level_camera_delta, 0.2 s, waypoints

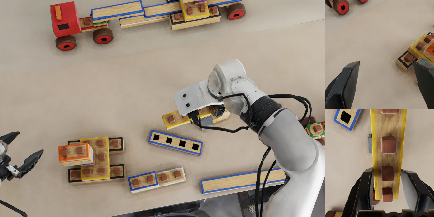R 112 832 284, 0 100 2, -33 -2 94, 31. L -285 809 190, 49 51 71, 82 0 -57, 62. Camera 929, 0 95 32, 100 0 0

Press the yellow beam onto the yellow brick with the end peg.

R501502499500500500469 L500500500500500500501
